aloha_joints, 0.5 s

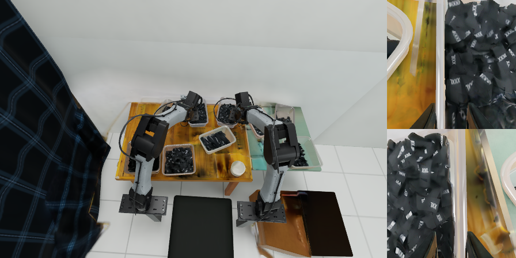R joints 14 114 78 -25 6 25, 470 -170 63, 50 1 -87, -20 -97 -12, 26. L joints -24 118 83 -26 -9 -30, 464 88 59, 50 -5 -86, 11 -99 12, 27. Camera -163 42 969, 52 2 -86, 6 -100 1
[-0.417, 2.064, 1.455, -0.459, -0.162, -0.519, 0.27, 0.239, 1.990, 1.369, -0.438, 0.111, 0.438, 0.27]

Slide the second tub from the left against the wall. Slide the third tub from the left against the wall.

[-0.417, 2.065, 1.424, -0.455, -0.162, -0.519, 0.27, 0.227, 1.991, 1.342, -0.442, 0.090, 0.415, 0.26]
